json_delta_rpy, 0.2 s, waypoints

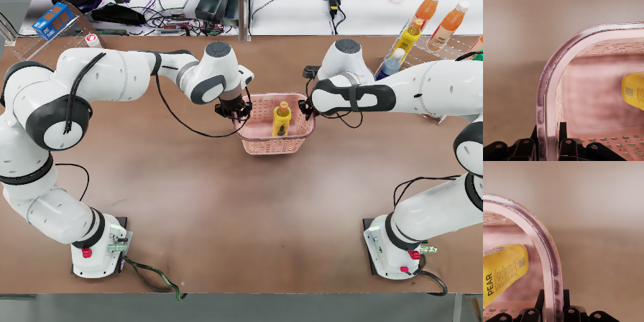R 403 -242 177, -2 11 -99, 4 -99 -11, 17. L 391 32 178, -1 -12 -99, 1 -99 12, 19. Camera -233 -1 1164, 42 1 -91, 1 -100 -1

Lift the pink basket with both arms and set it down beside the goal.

{"right": {"position": {"x": 5.7, "y": 1.7, "z": -16.7}, "rotation": {"roll": 0.5, "pitch": -0.8, "yaw": 0.8}, "grip": 0.00}, "left": {"position": {"x": 1.3, "y": -0.5, "z": -18.9}, "rotation": {"roll": -0.2, "pitch": -0.4, "yaw": 1.4}, "grip": 0.00}}
